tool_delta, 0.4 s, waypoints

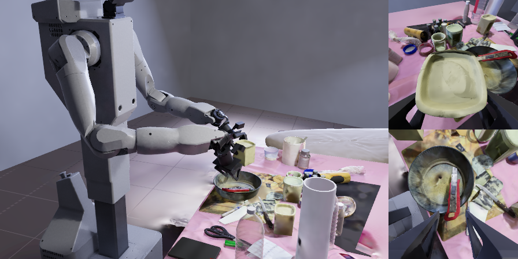R 157 772 1543, 30 91 31, 70 1 -72, 55. L 228 764 1799, 55 58 -61, -74 0 -67, 83. Base. Camera 895, 0 34 94, 100 0 0

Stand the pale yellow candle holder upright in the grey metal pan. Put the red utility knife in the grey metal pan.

R457509454502511497501 L515551519498501499459 B500500500
